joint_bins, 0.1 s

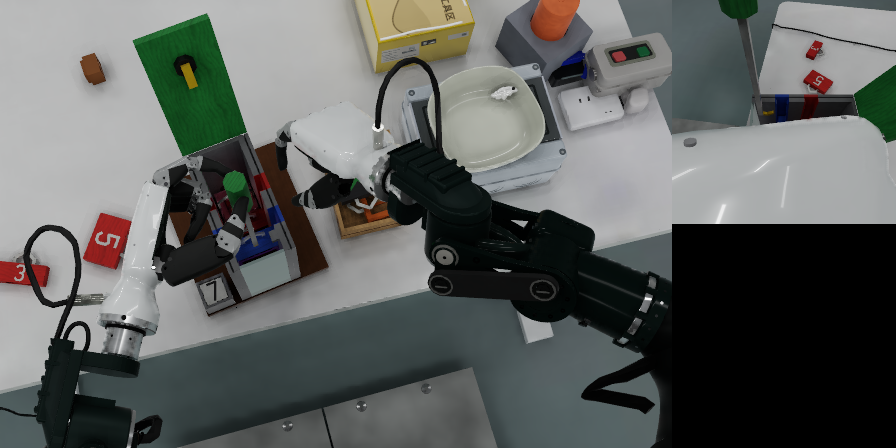R joints 52 -20 33 84 -83 14 -30, 470 -43 243, -9 76 -65, 99 13 2, 35, tips -27 122 160, -32 178 178, -33 125 126, -53 131 115, -72 137 105. L joints -27 19 -52 -112 73 23 30, 435 10 362, 20 -97 12, 98 21 5, 20, tips 29 121 194, 31 178 204, 39 130 153, 60 135 147, 81 139 140. Camera 155 -14 1118, 28 -7 -96, -25 -97 0

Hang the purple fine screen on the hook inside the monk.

128 128 128 128 128 128 128 105 128 128 128 128 128 128 128 128 128 128 128 128 128 128 128 129 128 128 129 128 128 127 0 128 128 128 128 128 128 128 128 128 128 128 128 128 128 128
